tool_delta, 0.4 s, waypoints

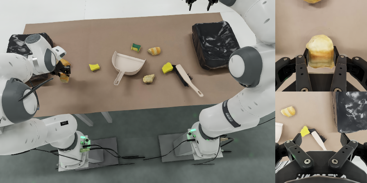R 313 603 735, 5 100 -5, 99 -6 -9, 88. L -476 919 527, 1 100 1, 100 -1 9, 48. Camera 974, 0 91 41, 100 0 0

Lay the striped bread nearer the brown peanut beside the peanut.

L509490538500498494460
